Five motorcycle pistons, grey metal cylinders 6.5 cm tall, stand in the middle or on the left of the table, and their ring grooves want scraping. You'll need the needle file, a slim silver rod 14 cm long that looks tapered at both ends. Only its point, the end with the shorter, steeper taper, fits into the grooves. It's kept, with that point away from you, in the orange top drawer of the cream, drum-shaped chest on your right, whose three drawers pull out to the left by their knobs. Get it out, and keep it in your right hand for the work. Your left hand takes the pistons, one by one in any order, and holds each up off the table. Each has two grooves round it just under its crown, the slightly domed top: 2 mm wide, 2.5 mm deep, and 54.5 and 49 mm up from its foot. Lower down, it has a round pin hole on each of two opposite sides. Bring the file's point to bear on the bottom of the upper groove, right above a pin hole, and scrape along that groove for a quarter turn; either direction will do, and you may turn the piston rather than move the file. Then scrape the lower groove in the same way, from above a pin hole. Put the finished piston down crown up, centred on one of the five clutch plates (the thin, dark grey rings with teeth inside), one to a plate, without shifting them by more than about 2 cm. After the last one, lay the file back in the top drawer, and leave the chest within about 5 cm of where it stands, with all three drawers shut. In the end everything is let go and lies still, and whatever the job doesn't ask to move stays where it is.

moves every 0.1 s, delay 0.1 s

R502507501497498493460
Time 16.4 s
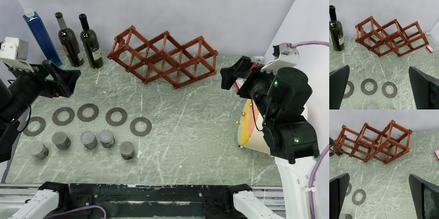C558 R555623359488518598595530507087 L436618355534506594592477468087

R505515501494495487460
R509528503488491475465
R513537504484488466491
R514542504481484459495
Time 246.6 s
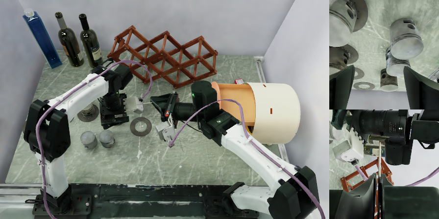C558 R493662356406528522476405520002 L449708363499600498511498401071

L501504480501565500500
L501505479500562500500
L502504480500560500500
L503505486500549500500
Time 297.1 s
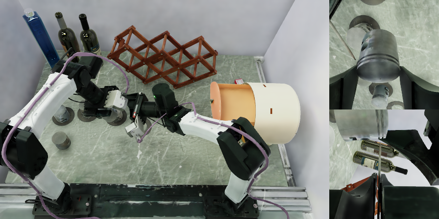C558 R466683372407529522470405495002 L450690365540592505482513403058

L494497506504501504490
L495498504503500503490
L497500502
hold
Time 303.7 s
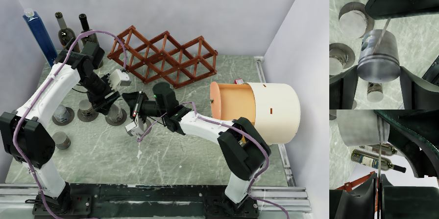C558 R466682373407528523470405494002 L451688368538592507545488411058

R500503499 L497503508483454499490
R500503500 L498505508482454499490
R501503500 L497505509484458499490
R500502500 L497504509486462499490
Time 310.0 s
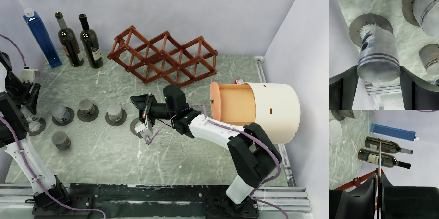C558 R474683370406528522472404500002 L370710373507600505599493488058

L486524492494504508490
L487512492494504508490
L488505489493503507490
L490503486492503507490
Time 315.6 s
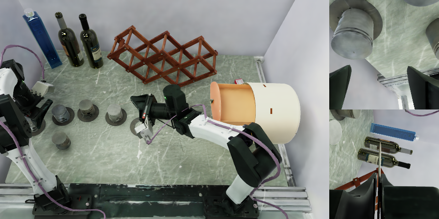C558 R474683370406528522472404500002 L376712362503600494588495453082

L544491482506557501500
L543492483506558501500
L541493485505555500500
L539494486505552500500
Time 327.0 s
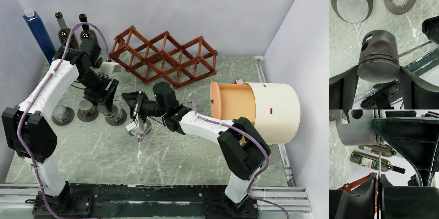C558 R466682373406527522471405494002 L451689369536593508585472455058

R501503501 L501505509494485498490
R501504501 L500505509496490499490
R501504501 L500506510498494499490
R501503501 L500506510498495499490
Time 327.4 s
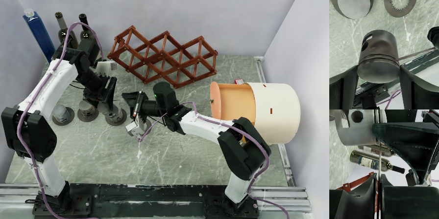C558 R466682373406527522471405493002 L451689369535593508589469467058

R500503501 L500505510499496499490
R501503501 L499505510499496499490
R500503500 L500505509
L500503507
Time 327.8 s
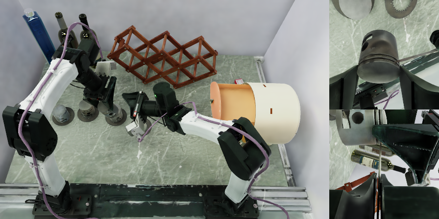C558 R466683373407528522470405494002 L451690370535593508590468470058

L501501504
R499498500
R499497500 L502499500
R499497500 L502499500
R499497500 L501499500
R498498500
R499498500
R499498500
R499498500
R499498500
R499498500
R499498500 L497501498
R499498500 L492503497
R499498500 L489504496
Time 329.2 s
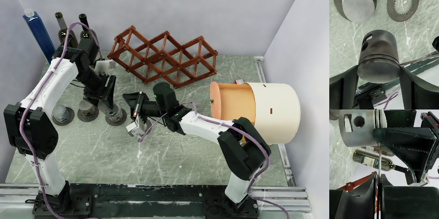C558 R467683373407529522470405495002 L450691371536593509590468472058

R499498500 L486506494
L485507490501507502490
R499498501 L483506489504512505490
R499497501 L484503487510527508490
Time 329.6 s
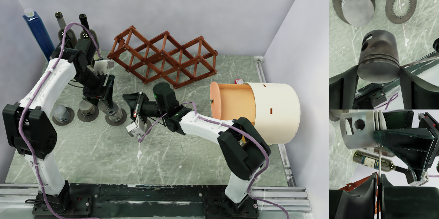C558 R467684373407529522469405495002 L450691372539591509589465470058

R499496501 L487501485515540509490
R499496502 L490501482520554511490
R500497503 L491501479523563513490
R500497503 L493501477525569514490
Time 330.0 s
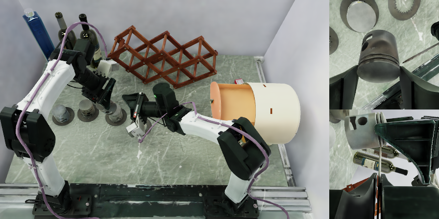C558 R466684372407529521470405495002 L449691372540591512574475438058

R500497503 L491501479526571515490
R500497503 L491501482525568514490
R501498503 L490502484525566514490
R501499503 L489504486519553512490
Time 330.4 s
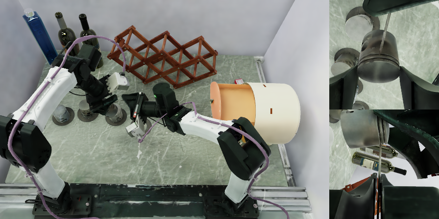C558 R466683372406528521470405494002 L450689369541591511523501403058

R501500503 L489504488515541511490
R501500503 L492504491509526510490
R501501502 L494504492504516508490
R501501501 L495504492501510508490
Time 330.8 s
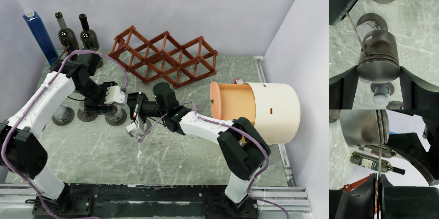C558 R466682372406527521471405493002 L450689368541591510487517402058

R501502501 L494503492500506507490
L494503492499504507490
L493503492499504507490
L493503492499503506490
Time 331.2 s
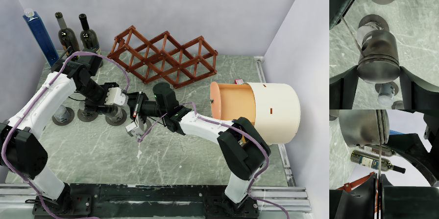C558 R466682373406527522471405493002 L451689368540591510483519403058

L493503492499503506490
L493503492499503506490
L493503492499503506490
L493503493498502505490
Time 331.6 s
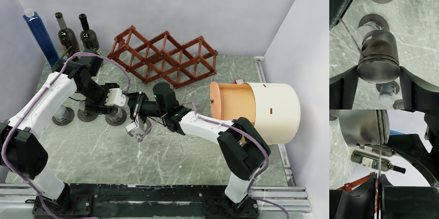C558 R466683373407528522470405494002 L451689368539592510480519404058

L493502494498501503490
L494502496
L496501497
R499496501 L497501499
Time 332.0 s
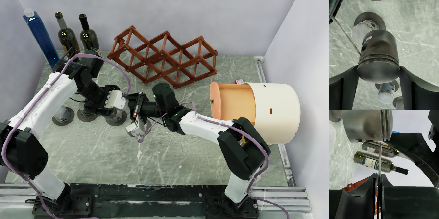C558 R466684372407529521469405495002 L450689366536593508478517404058

R499494501
R499494501
R499494502
R499494501
R499494501
R499495501
R499495501
R500496501
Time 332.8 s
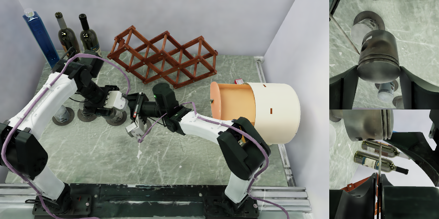C558 R466684373407529522469405495002 L449689366536593508478517404058

R500497501
hold
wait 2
L502499503503506501490
L503499505506513501490
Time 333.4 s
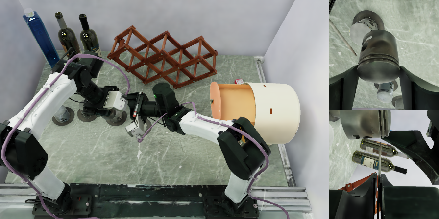C558 R466683373407528522470405494002 L449690366536593508478516404058

L503498507508519502490
L504498508509523502490
L504497507509522502490
L504497506508520502490
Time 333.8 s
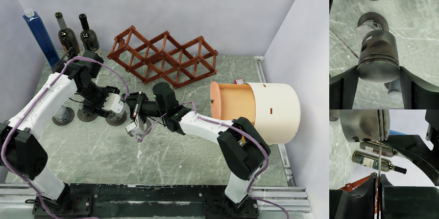C558 R466683373407528522470405494002 L450689367536593508464522409058

L504499505507516502490
L503500504505512501490
L503500504504510501490
L503500503504509501490
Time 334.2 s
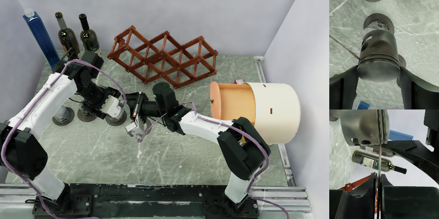C558 R466683373407528522470405494002 L450689368536593508451526417058

L503500503504508501490
L503499503504508501490
L503499502502504500490
L503499501500500500490
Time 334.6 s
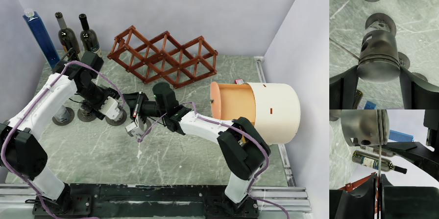C558 R466683373407528522470405494002 L450689369535593508446527420058

L503499501
L503499501
L502499501
L502499501
L503499501
L503499501
L502499502
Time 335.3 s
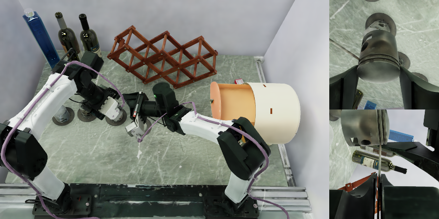C558 R466683373407528522470405494002 L450689369535593508446527420058

L501499502
L501499502
L501499501
hold
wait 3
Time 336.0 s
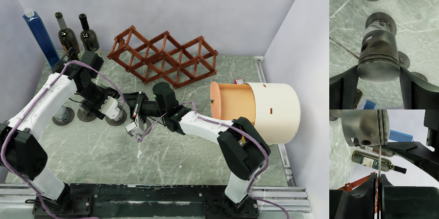C558 R466683373407528522470405494002 L450689369535593508447527420058

L502501501
L502501501
L501500501499498499490
L501499501498496499490
L501499501496489498490
L501499501494482497490
R500502499 L502501501490473496490
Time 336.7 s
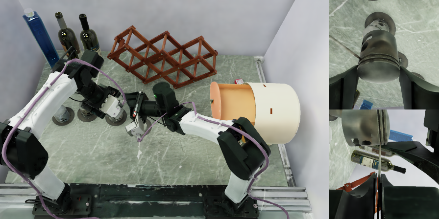C558 R466682373407528522470405494002 L450689369535593508451525416058

R500502499 L503502502487466496490
R500502499 L502503502485461495490
R500502499 L502502500484459495490
R500502498 L501500498483457495490
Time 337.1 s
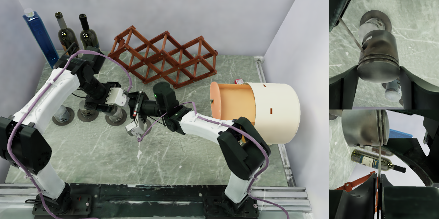C558 R466683373407528523470405494002 L450689370535593508479517404058

R500501498 L500498498483456495490
R499501498 L500498498483455494490
R499501498 L499498499484455494490
R499501498 L500500501484455494490
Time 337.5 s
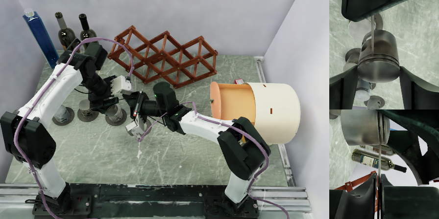C558 R467683374407528523470405494002 L451689370534594507518501402058

R499501498 L500502502484455494490
R499501498 L500502502483454494490
R499501498 L500502501483454493490
L500499500483454493490
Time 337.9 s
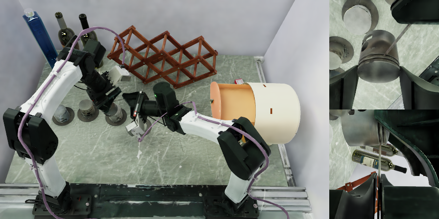C558 R466683373407528522470405495002 L450689371534594509556487418058

L500497499482454493490
L500497499484459494490
L501498498485464494490
L502500497488472495490
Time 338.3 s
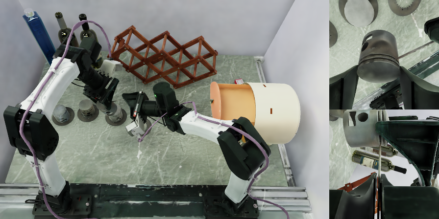C558 R466683373407528522470405494002 L450689371534594510582476449058

L502501497490479495490
L502501497493486496490
L502501498495491496490
L502501498497495497490
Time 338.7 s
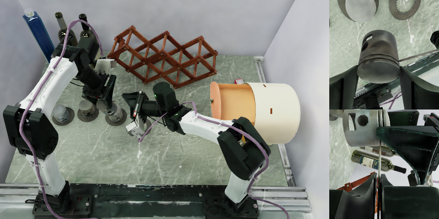C558 R466683373407528522470405494002 L450689371533594510590471467058

L502501498497496497490
L502501498498497497490
L502501498498497497490
L502501498498498497490
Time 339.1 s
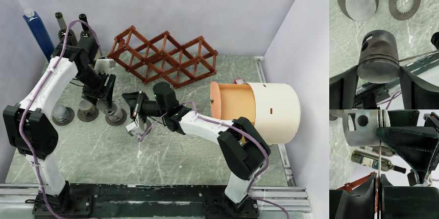C558 R466683373407528522470405494002 L450689371533594510591471469058

L502501498498499497490
L502501498
L502501499
L502501499
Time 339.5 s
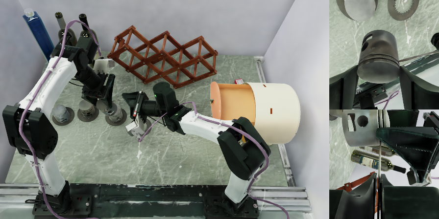C558 R466682373407528522470405494002 L450689371535593509591469472058

L502501499
L502501499
hold
hold
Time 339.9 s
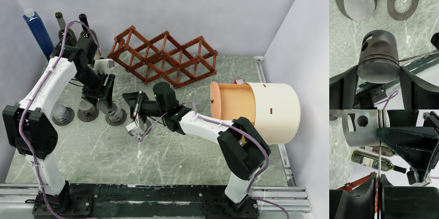C558 R466683373407528522470405494002 L450689371535593509591468472058

hold
L495503498
L489505496
L483507495
R500498501 L477506494
R501495503 L472505494503501504490
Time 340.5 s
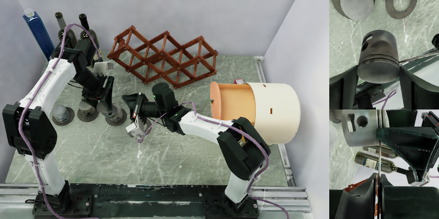C558 R466684372407530521468405496002 L449692370539592506589464474058

R501493504502501502499 L471503493504502505490
R512489505497506504499 L482499493505502506490
R522485505492512505499 L492496494505503507490
R541477505483522508499 L507496496504503510490
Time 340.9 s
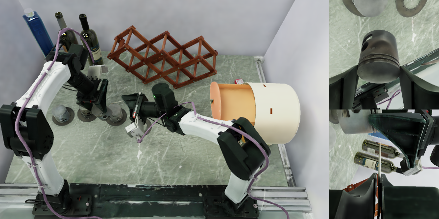C558 R466684372407529522469405497002 L444695369539592506590464475058

R555470505476530510499 L516498497503503512490
R567468508469536511499 L527500498502502516490
R574473511464540511499 L532501503502500517490
R578485511460542511499 L537503508502498520490
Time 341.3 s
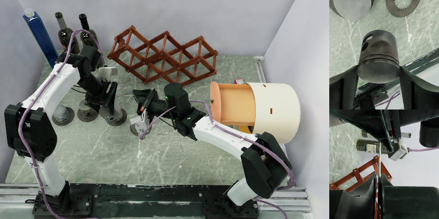C558 R478669370410523537483403518002 L453695368536593505589468469058

R579496510457543511499 L539508509501497522490
R580498510457543513499 L536509507500496523490
R580493510459544515499 L531509505500496523490
R581489508463545518499 L520508503500495522490
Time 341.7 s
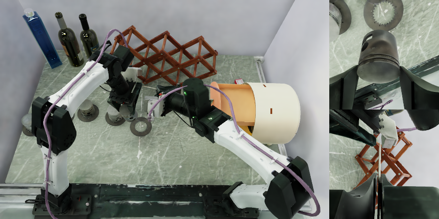C558 R499663372425530559508415553002 L472698370526597504591477465058

R581490504465545519499 L513508503500495521490
R580496501467546521499 L504512501500496520490
R580500500468547522499 L498515501500497519490
R579504499471547524499 L490523499500497518490
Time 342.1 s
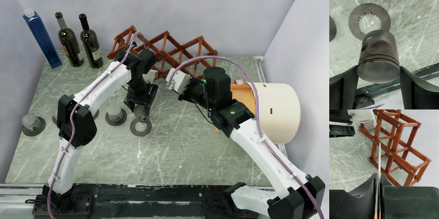C558 R521657374446538575546439564002 L484702372517599503593485467058

R579505498474548525499 L486529500500498517490
R578505497477548526499 L483531501500498515490
R576504496479548527499 L483534502500499514490
R572502496482547526499 L484533503501500513490
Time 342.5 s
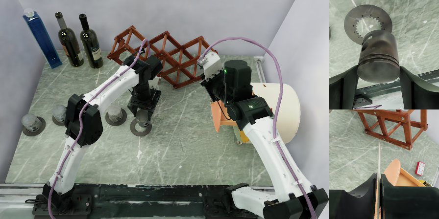C558 R544658376472548583583468546002 L485710371510599499594490469058

R567503496483545525499 L484530504502500512490
R552506497485536520499 L484519504503501511490
R541509497487529516499 L485510504504501511490
R525508497491518510499 L485504504504501510490
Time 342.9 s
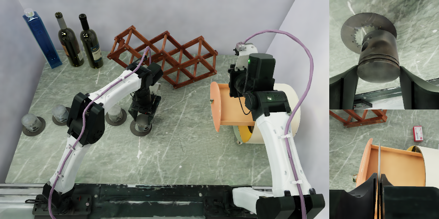C558 R563657376494556583599494511002 L485718370508600496595491469058

R515504497494511505499 L484502503504501511490
R509500499497507502499 L483502502503501511490
R508498500498505500499 L482502501503501511490
R508498502499505500499 L484502501502501510490
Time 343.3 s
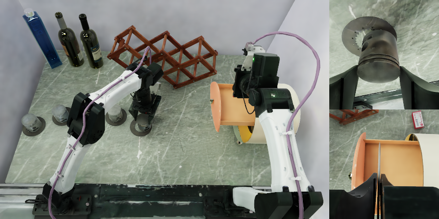C558 R566659375497560580600501502002 L485719371508600498595492469058

R508497502499504499499 L486502500502501509490
R507498502499504499499 L488501500501500507490
R506499501 L491501500501500505490
R504500500 L495501500500500503490
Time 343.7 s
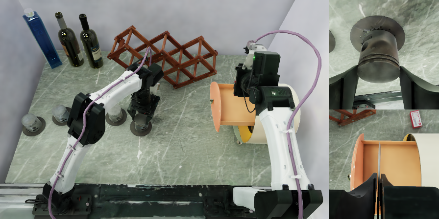C558 R567658375500561579600501500002 L482719372502600500595498469058

R502501499 L497501500
hold
hold
hold
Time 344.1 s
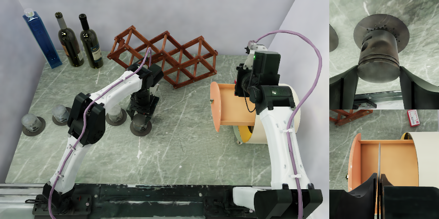C558 R568659375501562579600500498002 L481719371499600500595501469058

hold
L502501501
L504502501
L503504501
L503504501
L504503502
L504504502
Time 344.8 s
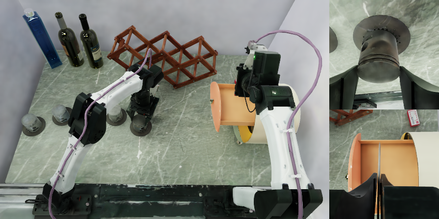C558 R568659375501562579600500498002 L481720371499600499595501469058

L504503502
L504503502
L503502501501500499516
L503502501501500499516
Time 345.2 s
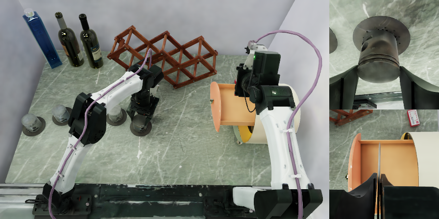C558 R568659375501562579600500498002 L481721371499600499595501469058

L503502501501500499515
L503502501
L502502501
L502501501
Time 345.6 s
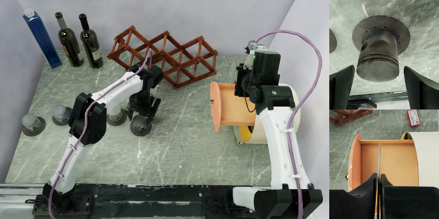C558 R568659375501562579600500498002 L481721371499600499595501468072

L501501501
hold
hold
hold
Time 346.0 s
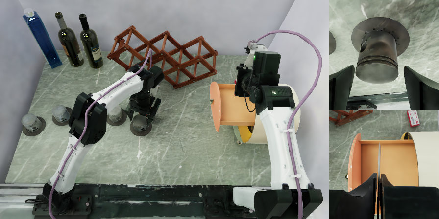C558 R568659375501562579600500498002 L482721371499600499595501468072

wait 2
R501515502 L500486500501500499500
R502530503 L500473500502500498500
R502547503500501500499 L501454500504500497500
R503555504 L501437501505500496500
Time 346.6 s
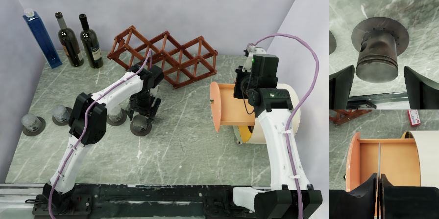C558 R568664375501562578600500498002 L482720372499600499595501468072

R503548506 L501435500506500496500
R502539508504501500499 L498441497504500496500
R502524509505501500499 L495461492
R502515508505501500499 L494475491
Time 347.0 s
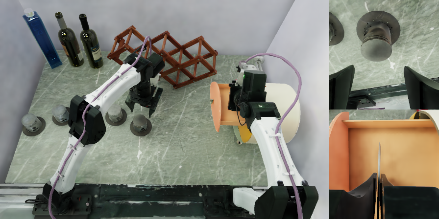C558 R568681374502565576600500498002 L483706374503600506595498469072

R502506507505501500499 L495484492
R502503505503501500499 L498486495
R502502502502501500514 L499486497
R502503501501501500513 L500486498
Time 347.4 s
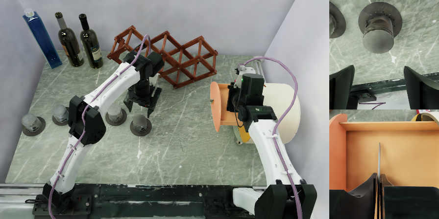C558 R568683376502562579600500498003 L482704372502600503595499469072

R502504500500501500511 L500486499
R502505499 L501488500
R502505499 L500491500
R502504499 L500495500
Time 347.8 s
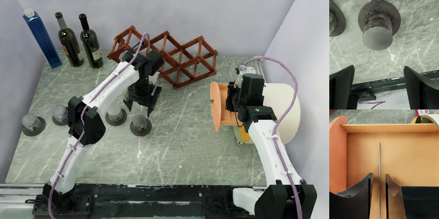C558 R568683376502561579600500498014 L482701372503600504595498469072

R502502499
R502501500 L500502501
L500503501
L500503501
